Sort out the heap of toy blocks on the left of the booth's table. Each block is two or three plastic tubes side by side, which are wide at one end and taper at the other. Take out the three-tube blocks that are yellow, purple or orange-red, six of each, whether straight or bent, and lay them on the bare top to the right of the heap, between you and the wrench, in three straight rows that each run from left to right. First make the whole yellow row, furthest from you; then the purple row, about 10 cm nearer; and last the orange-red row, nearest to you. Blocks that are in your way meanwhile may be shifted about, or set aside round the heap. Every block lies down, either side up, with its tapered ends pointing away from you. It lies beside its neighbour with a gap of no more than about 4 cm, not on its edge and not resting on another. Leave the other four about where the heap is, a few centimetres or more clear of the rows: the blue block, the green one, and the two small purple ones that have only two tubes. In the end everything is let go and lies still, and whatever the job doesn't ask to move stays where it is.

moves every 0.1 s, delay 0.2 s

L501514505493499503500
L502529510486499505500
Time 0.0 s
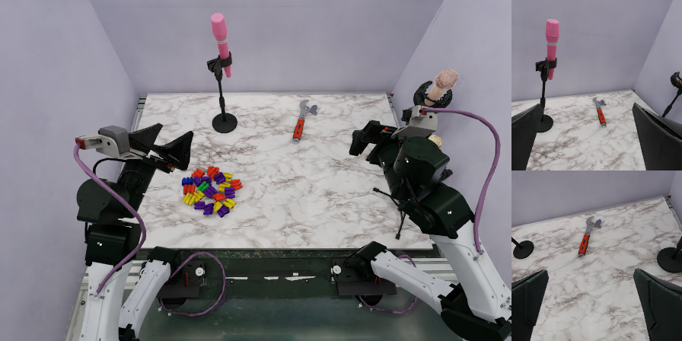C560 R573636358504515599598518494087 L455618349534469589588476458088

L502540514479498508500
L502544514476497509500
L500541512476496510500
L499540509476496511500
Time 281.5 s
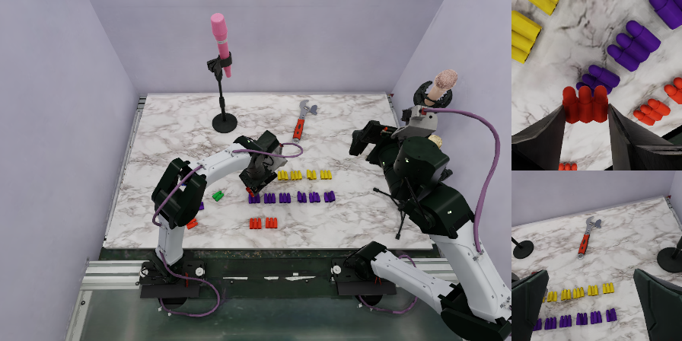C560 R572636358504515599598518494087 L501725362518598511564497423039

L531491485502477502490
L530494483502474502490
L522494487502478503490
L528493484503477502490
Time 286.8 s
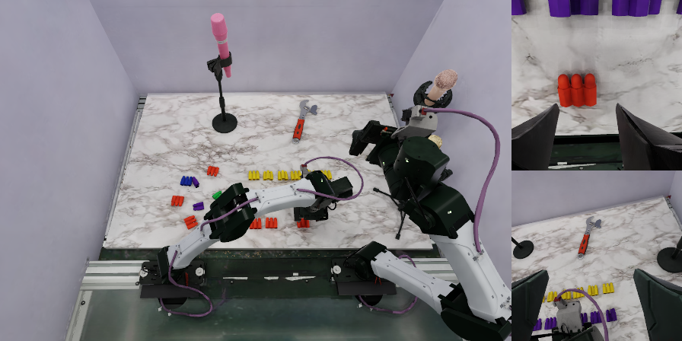C560 R572636358504515599598518494087 L543727338499596527600500501059

L463475500499511497500
L471476504500512493500
L472484504500515493500
L463492501499517496500
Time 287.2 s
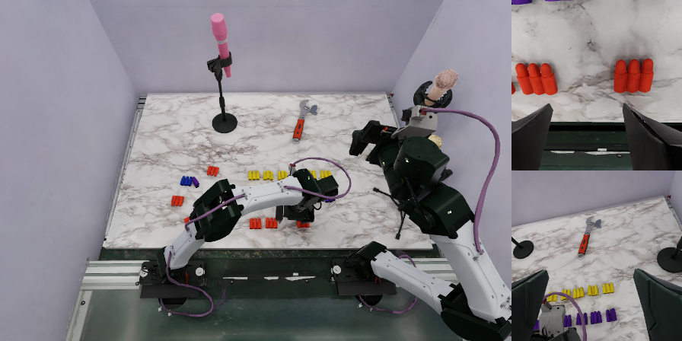C560 R572636358504515599598518494087 L528723337496597524600506493068

L459492501499519496500
L461490503500520494500
L462491503500521493500
L462492503500521493500
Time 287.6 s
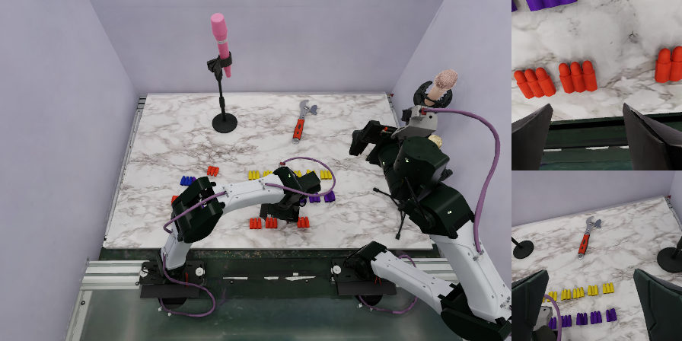C560 R572636358504515599598518494087 L514723336497598522598508479068

L462494503501522494500
L462495502501522494500
L461496501501523494500
L461496501501523494500
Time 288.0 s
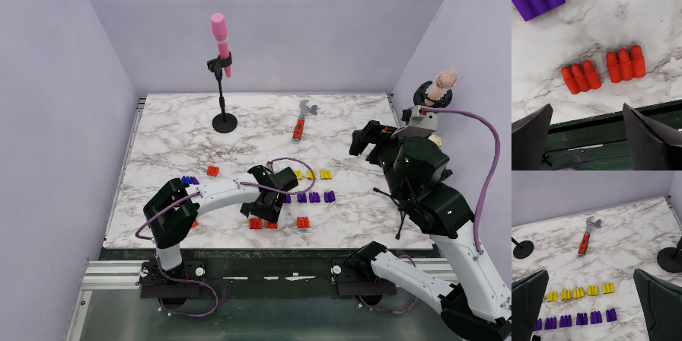C560 R572636358504515599598518494087 L499722337501598520593506463068

L461497502501523495500
L461498501501523495500
L460499501502524495500
L459500500502524495500
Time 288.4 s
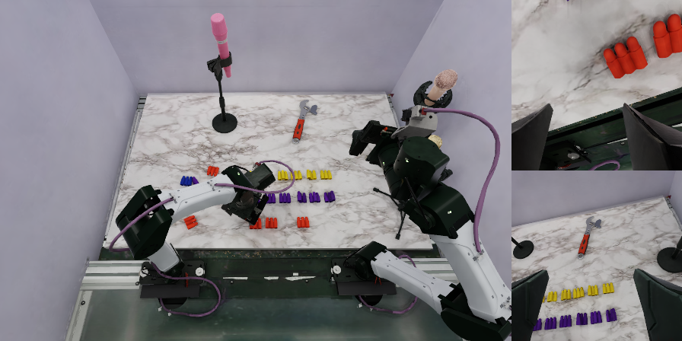C560 R572636358504515599598518494087 L485721337506598519585504448068

L459500500502524495500
L460501501502524495500
L460502500502524496500
L459503498501524496500
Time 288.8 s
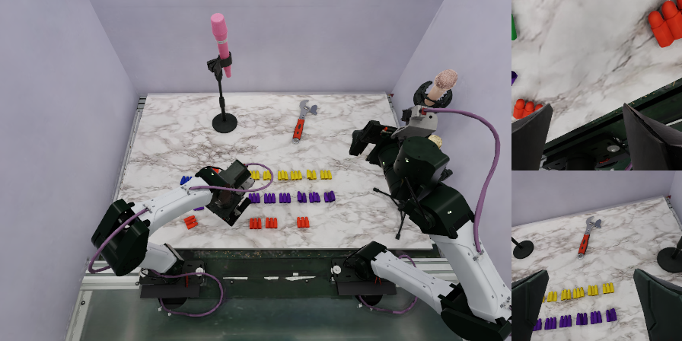C560 R572636358504515599598518494087 L471721338511598518576504435068

L458504496501524496500
L459505494500524497500
L460509492500524497500
L463512492500524497500
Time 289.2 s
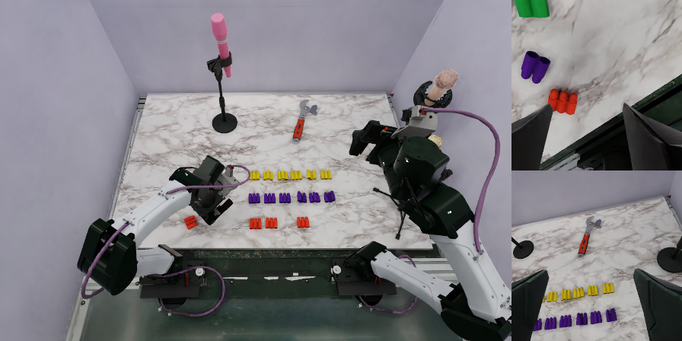C560 R572636358504515599598518494087 L456720340515597518566504425068

L472512492500521497500
L483518493500518496500
L493521495501515496500
L499522495501512495500
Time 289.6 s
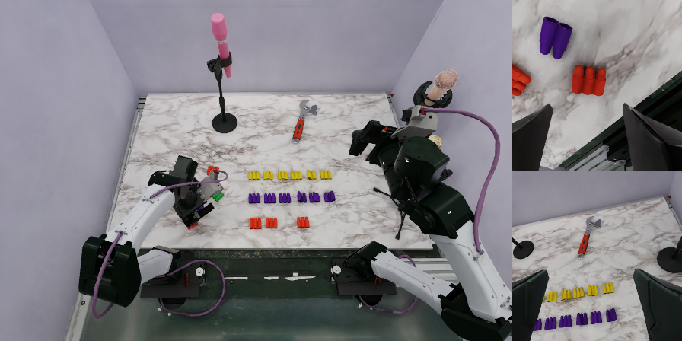C560 R572636358504515599598518494087 L444723339516597516556504417068

L502520500502508495500
L505517504503506495500
L507515504503504495500
L507516502502503495500
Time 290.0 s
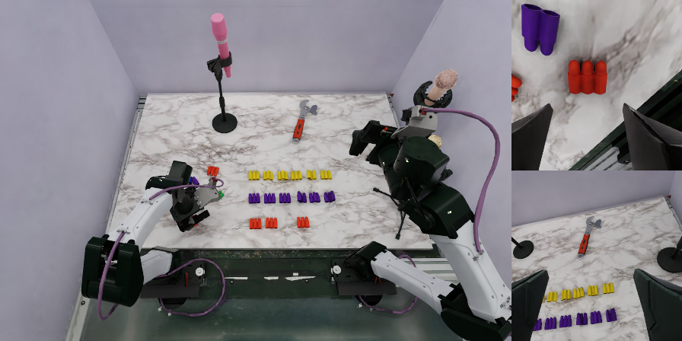C560 R572636358504515599598518494087 L442728337517598513549503413068

L507515501502503495500
L507514501502503495500
L506514501501503495500
L506513501501502495500
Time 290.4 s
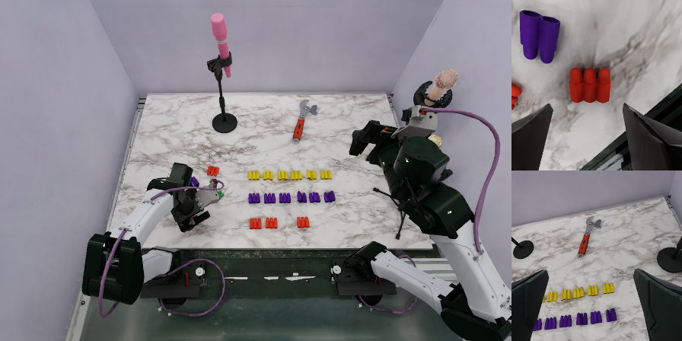C560 R572636358504515599598518494087 L442730338517598514549504413068

L506513500501502495500
L506513499501502495500
L506511499501502495500
L506509500501502496500
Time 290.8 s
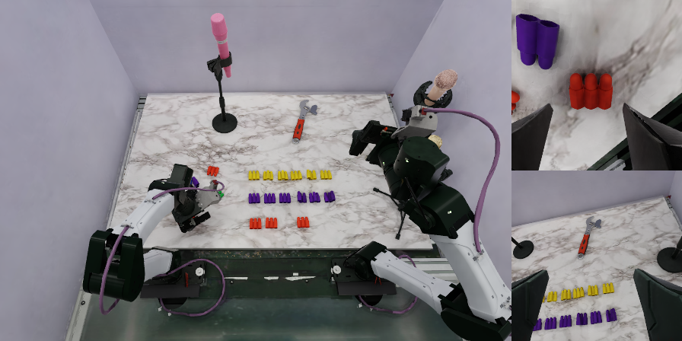C560 R572636358504515599598518494087 L442732338518597514548504413068

L506507500501502496500
L506507499501502496500
L506507498501502496500
L506506498501502496500
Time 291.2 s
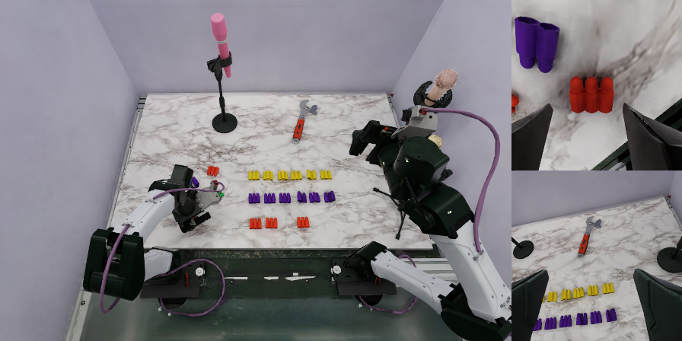C560 R572636358504515599598518494087 L442733338518597514548504413068

L505505498500502496500
L504502500501502497500
L503500502
hold
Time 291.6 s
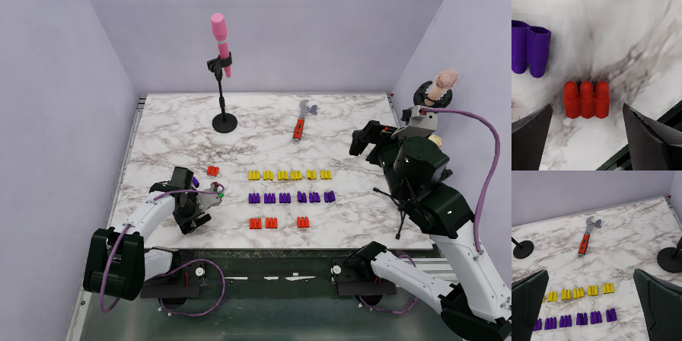C560 R572636358504515599598518494087 L443735338521597514547502412068

hold
hold
hold
hold
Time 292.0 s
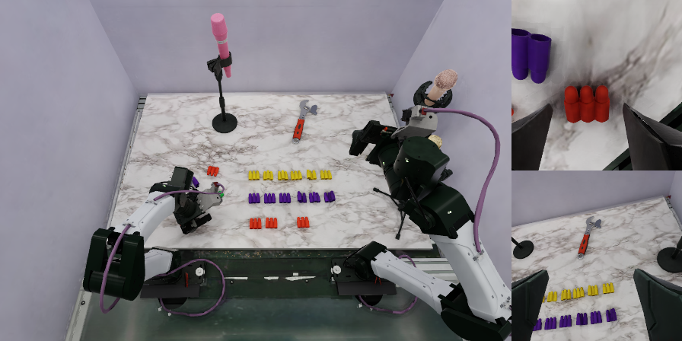C560 R572636358504515599598518494087 L444735338522597514546503411068

L499500499500499500460
L499499499500499500460
L499499499500499500468
L500499499500500500487
L500500499500500500487
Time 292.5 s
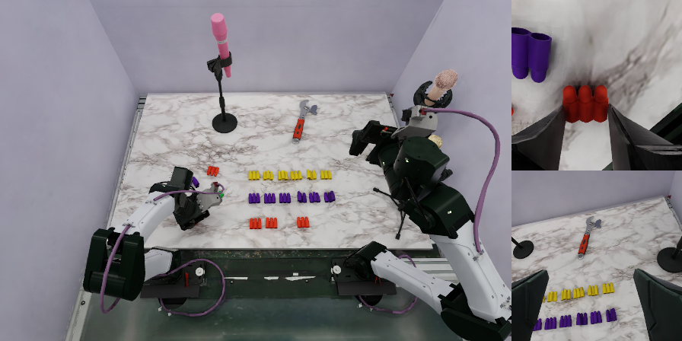C560 R572636358504515599598518494087 L444735338522597515547503412039

L500500499499500500487
L500496499
L500492499
L500484499
L501477500
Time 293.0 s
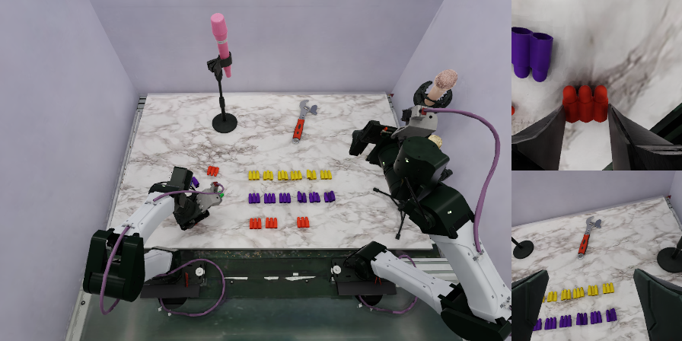C560 R572636358504515599598518494087 L444735338522597514547502412039

L512466503501494500490
L522459503500489501490
L535466501498484501490
L540476499497480502490
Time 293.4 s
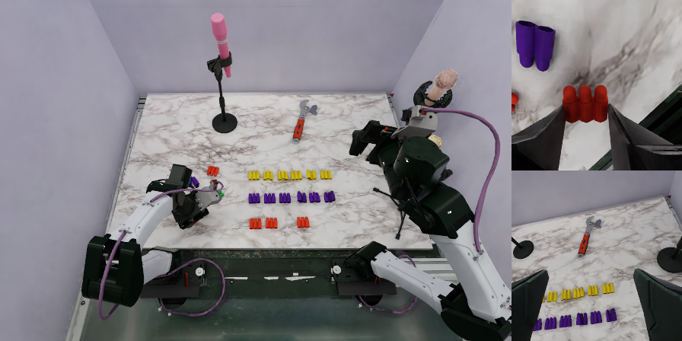C560 R572636358504515599598518494087 L446727338522596516549503413040

L541487497496477503490
L527494498496479503490
L529495503498478503490
L533495506500476502490
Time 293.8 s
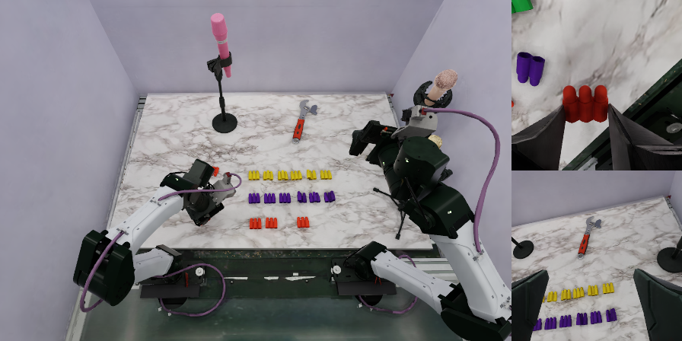C560 R572636358504515599598518494087 L460722336520597514557500418040

L542495508501476502490
L548496509502476501490
L549496512504474501490
L548496514505474500490
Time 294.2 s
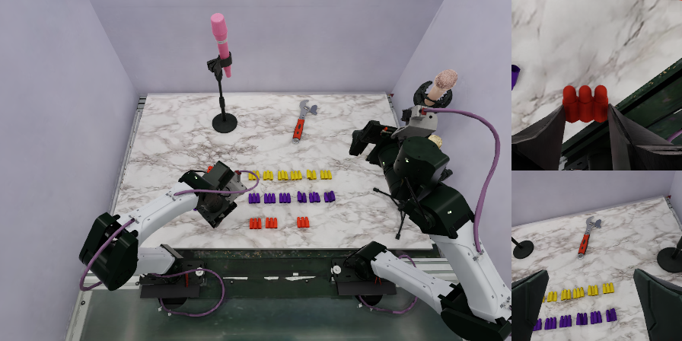C560 R572636358504515599598518494087 L469722334515598512570498429040

L550496513506474500490
L551497513506473499490
L549497512506475500490
L550497512506475499490
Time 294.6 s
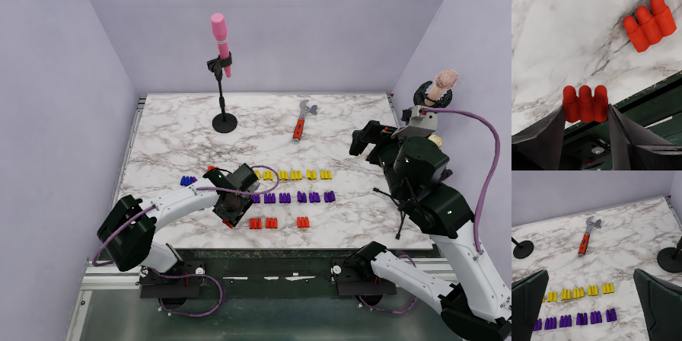C560 R572636358504515599598518494087 L483723334510598515583500444040

L550497511506475499490
L548497510506476500490
L548498508505476501490
L546499506505476502490
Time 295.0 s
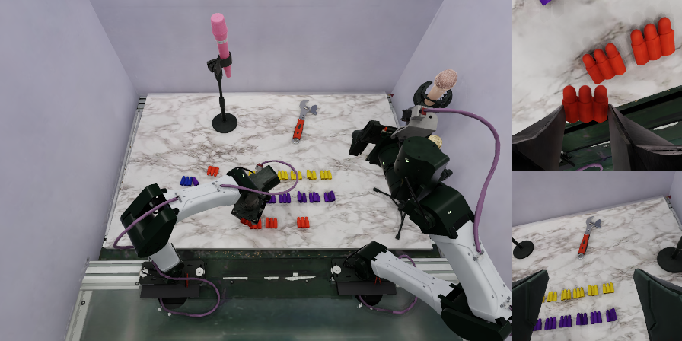C560 R572636358504515599598518494087 L498723336509598518592499462040

L545500505505476502490
L544501505505477502490
L544502505505477502490
L535503505505481503490
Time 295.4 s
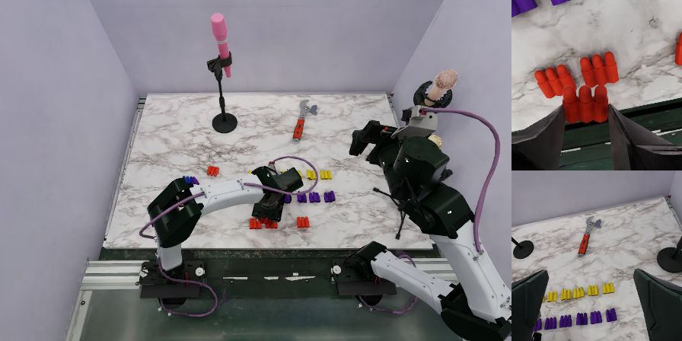C560 R572636358504515599598518494087 L514723336506598520598498480040

L528505504505483503490
L522506503505486503490
L515509504504489504490
L511512505505492503490
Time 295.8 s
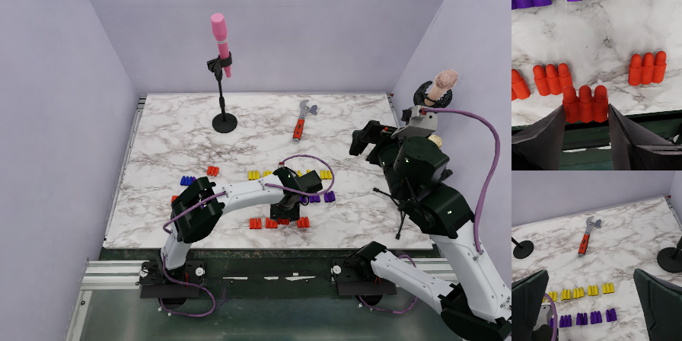C560 R572636358504515599598518494087 L525724336504598522600498495040

L504514504504495504490
L501514504505496503490
L501511504505498503490
L500510504505498503490
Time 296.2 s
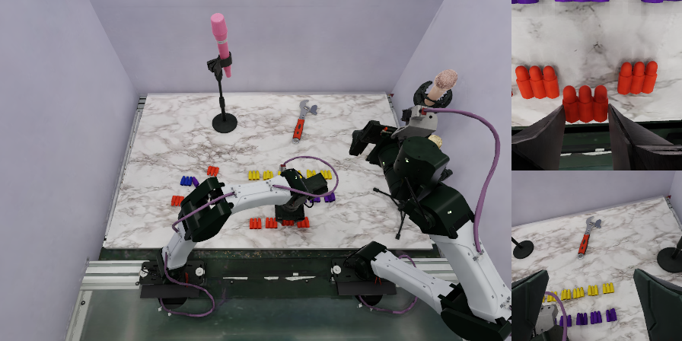C560 R572636358504515599598518494087 L527727336502598521600498501040

L500509504505499503490
L500509504505499504490
L499512503504499504490
L500514503504499504490
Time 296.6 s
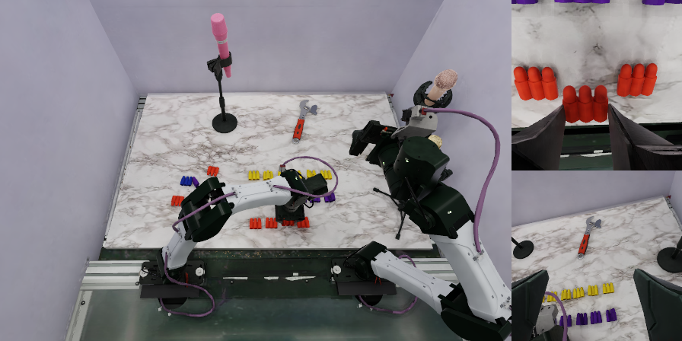C560 R572636358504515599598518494087 L528727336502598522600498501040

L500515503504499503490
L500515503504499502490
L500514503504500502490
L500513503503500502490
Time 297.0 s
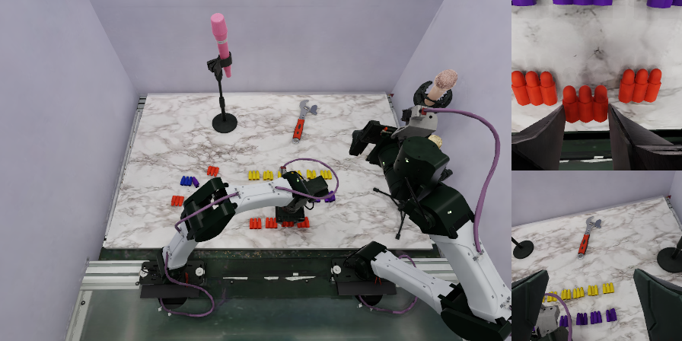C560 R572636358504515599598518494087 L527730336500597523600500502040

L501512503503500501490
L500510503503500502490
L500509503503500502490
L501507503503500502490
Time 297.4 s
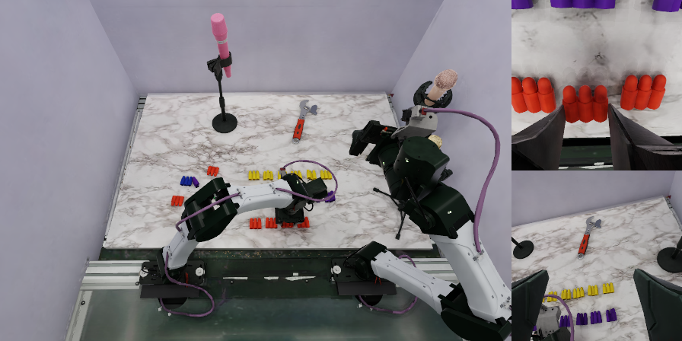C560 R572636358504515599598518494087 L527732336500597523600500502040

L500506503503500502490
L500506503503500502490
L500505503503500502490
L500505502
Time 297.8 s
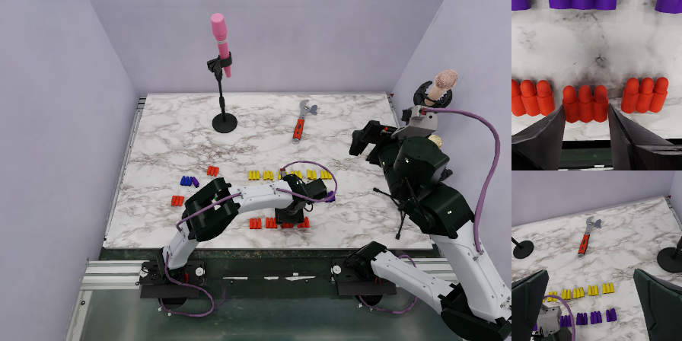C560 R572636358504515599598518494087 L527733337499597524600500502040

L500503501
hold
hold
hold
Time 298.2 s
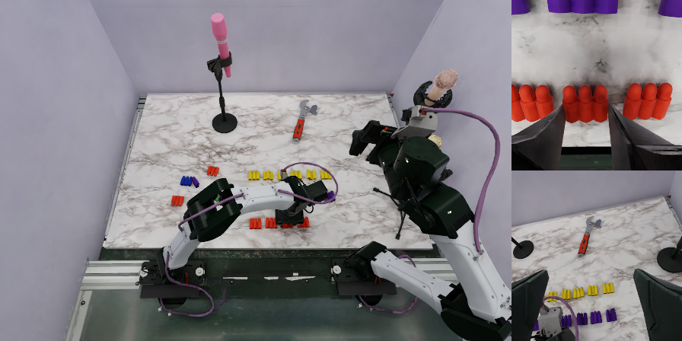C560 R572636358504515599598518494087 L527734337498597525600502501040

hold
hold
L500499500500500499514
L500499500500500499509
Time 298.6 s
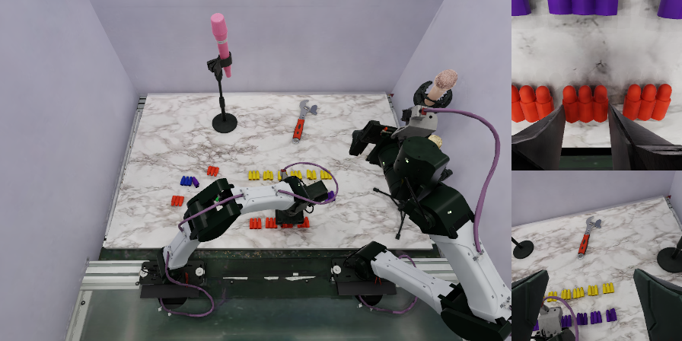C560 R572636358504515599598518494087 L527734337498597526600502502040

L500499500500500499507
hold
L501494501
L503490502
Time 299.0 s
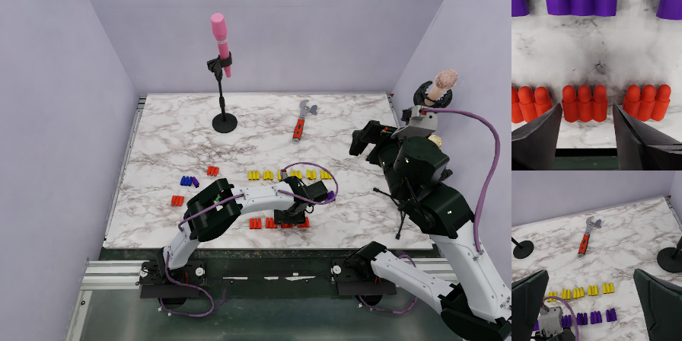C560 R572636358504515599598518494087 L527735337498597526600501502048

L503484502
L504478502
L503466502
L499457501
L485461508499495500525
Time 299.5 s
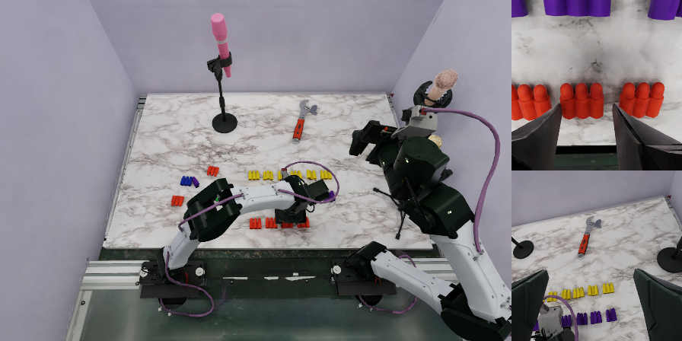C560 R572636358504515599598518494087 L529732338499597526600501502048

L471466515498491500525
L461472520498487500518
L455477526498483500500
L454484526497480500500
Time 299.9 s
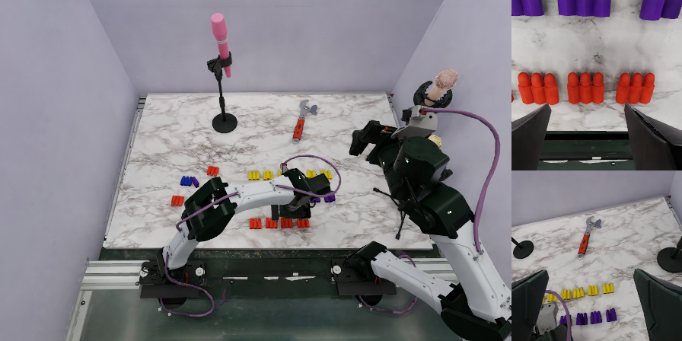C560 R572636358504515599598518494087 L525725341497597526600501507073

L463488519497483500500
L464490518498481500500
L464490519498480500500
L469489515498483499500
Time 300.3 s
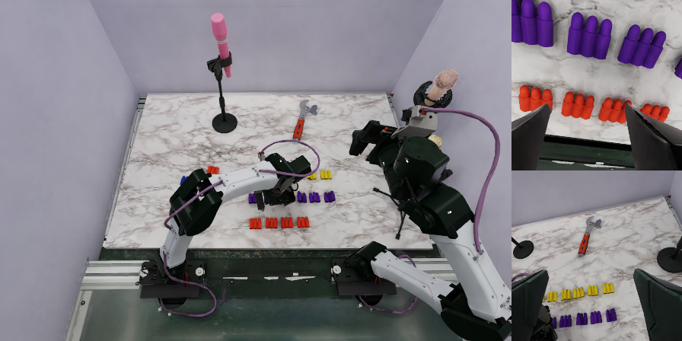C560 R572636358504515599598518494087 L513724350491597523597503526073

L465488519499481500500
L463488519500479500500
L469488514500483500500
L466489516500481501500
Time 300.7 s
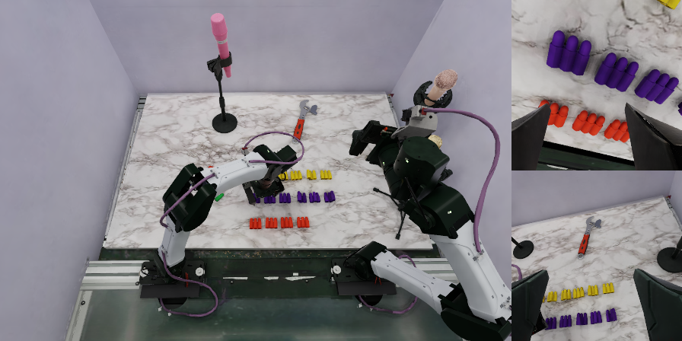C560 R572636358504515599598518494087 L504724357486597520590504543073

L464488519501479501500
L469489514501483501500
L464489517501480502500
L462489518502479503500
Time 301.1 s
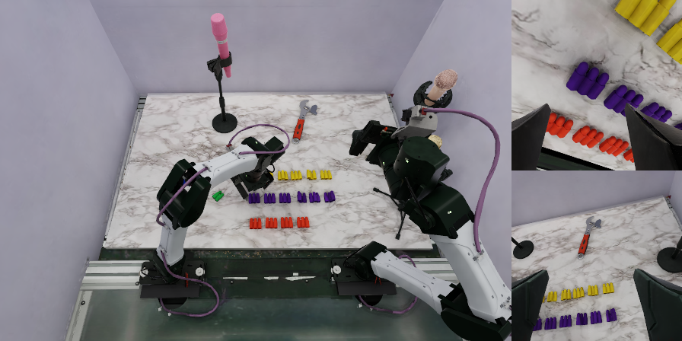C560 R572636358504515599598518494087 L494724364482597517579504562073

L468489514501483502500
L465489517502481503500
L462490519502480503500
L468490516502483503500
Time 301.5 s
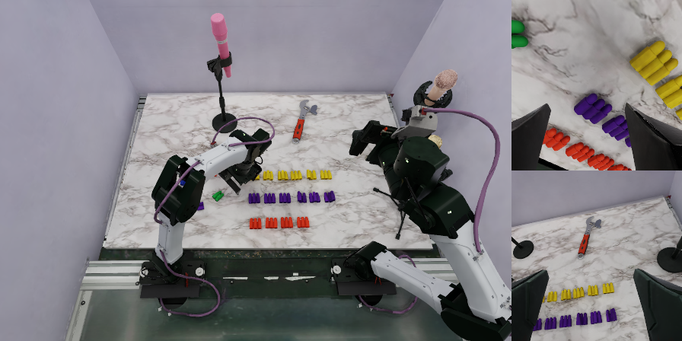C560 R572636358504515599598518494087 L487724369478596515568504573073

L465490519503481504500
L464490521503480504500
L469491519503483504500
L466493523503482504500
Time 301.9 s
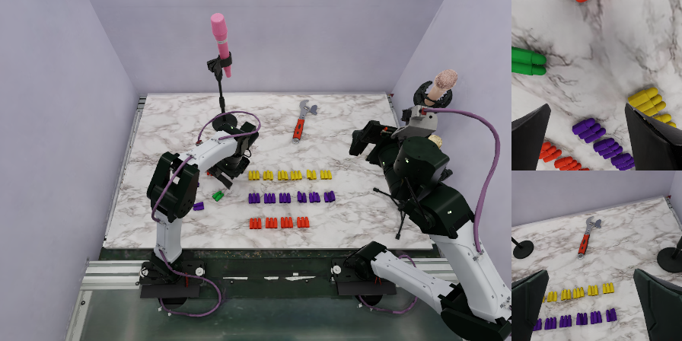C560 R572636358504515599598518494087 L477723375473596513553504584073

L463497524503481505500
L468499520501483505500
L465502520501483505500
L466503519501484505500
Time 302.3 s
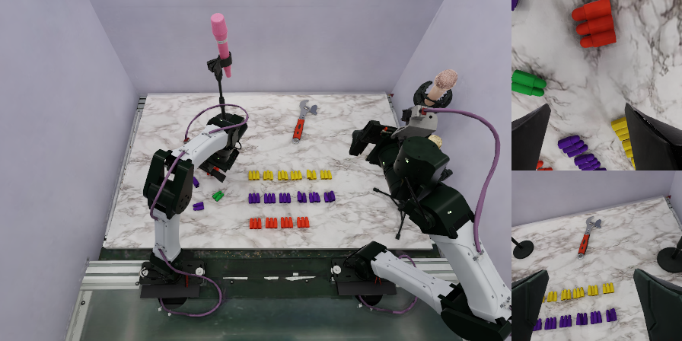C560 R572636358504515599598518494087 L468722383469594512537500593073

L474501513501488504500
L477507512501490504500
L483511510501493503500
L486511509501495502500
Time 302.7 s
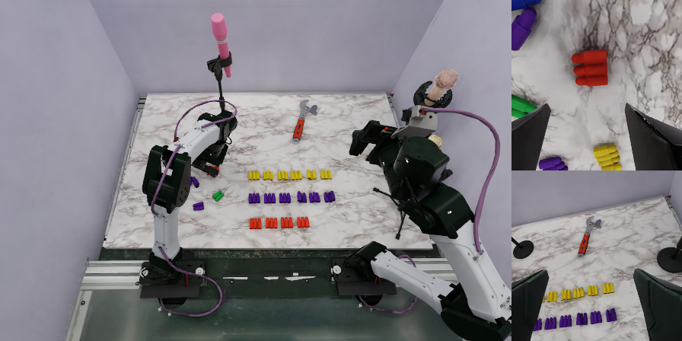C560 R572636358504515599598518494087 L460724387465593509524500597073

L490515507500497502500
L490517503499497502500
L492516501499498502500
L493516499
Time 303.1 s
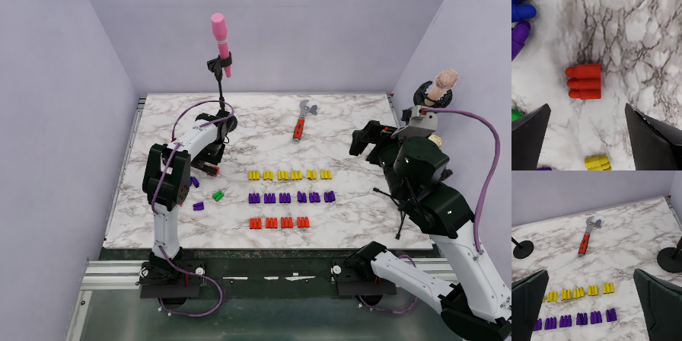C560 R572636358504515599598518494087 L459727390465593510522498598073

L493514500
L493512501
L493512501
L492513500
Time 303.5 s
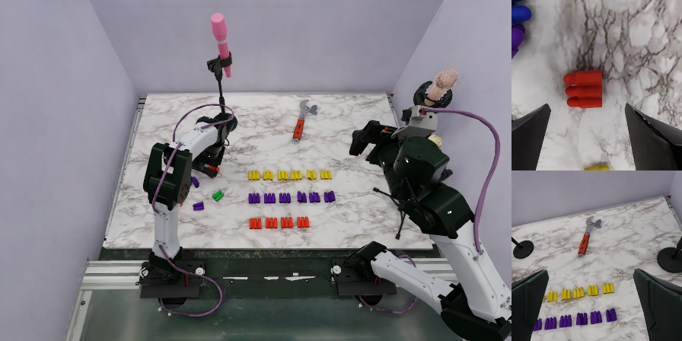C560 R572636358504515599598518494087 L459730389465593510521498598073

L492512499498499502500
L492512499498499502500
L492509499498499502500
L492507498498499502500
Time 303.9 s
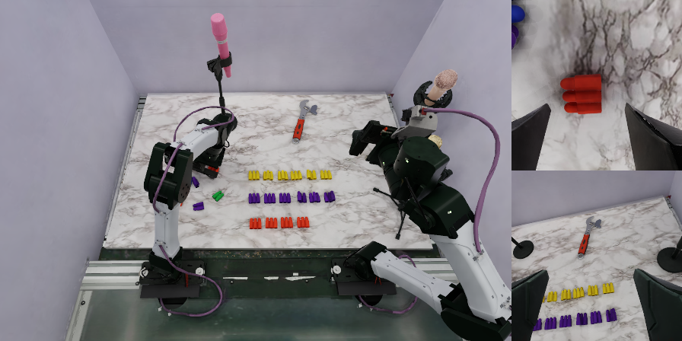C560 R572636358504515599598518494087 L459733390465593510521497598073

L492506498498499502500
L492505498498499502500
L492504498498499502500
L492504498497499502500
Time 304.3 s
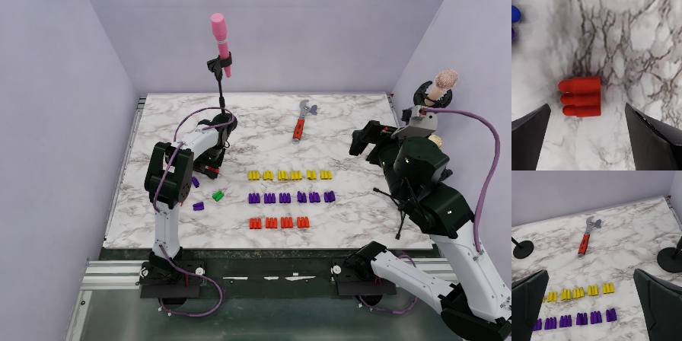C560 R572636358504515599598518494087 L459733390465593510521497598073

L493504497497499502500
L495503497
L498500497
L499498498
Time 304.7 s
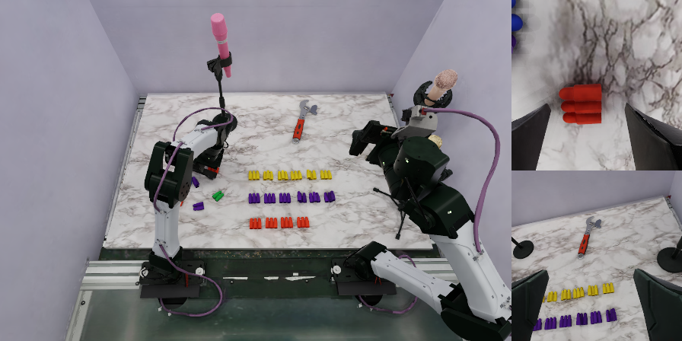C560 R572636358504515599598518494087 L457735390463593509520499598073

L500498498
L500498499
L501498500
L501498501
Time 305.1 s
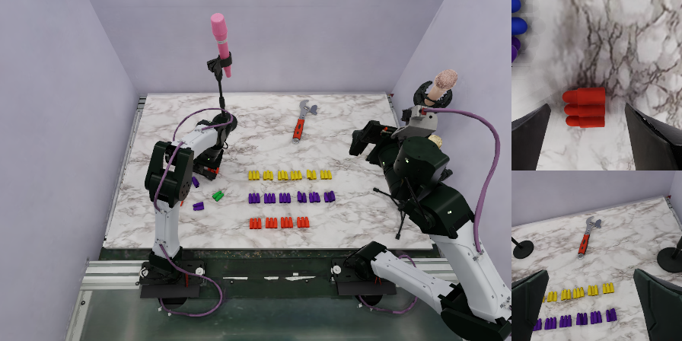C560 R572636358504515599598518494087 L457735389463593507520500598073

L501498502
L501498502
L501498503
L501498502
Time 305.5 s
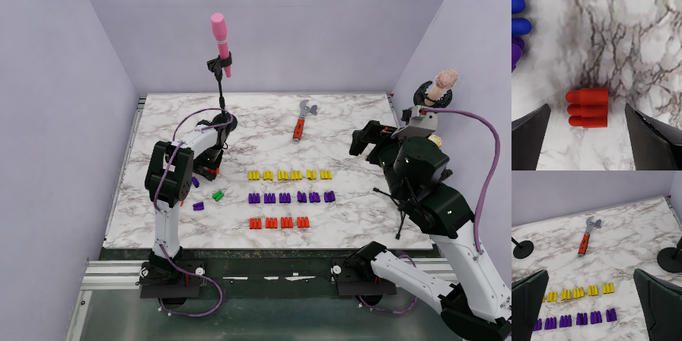C560 R572636358504515599598518494087 L457735389463593507520501598073

L501498502
L501499502
L501499501
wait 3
L501500500501500500460
L501499500501500500460
L500499501501500500460
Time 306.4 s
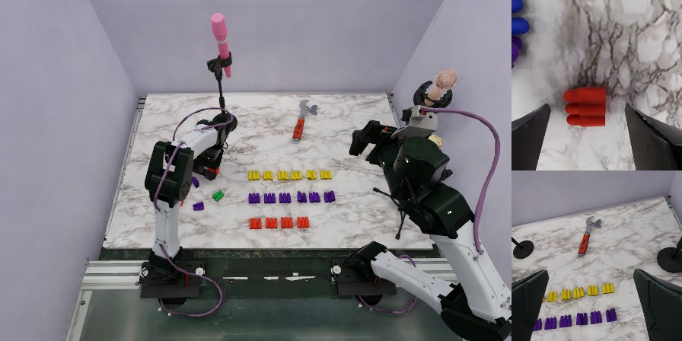C560 R572636358504515599598518494087 L457735389463593507520500598049

L500499501501500500485
L500499501501500500486
L500499500501500500486
hold
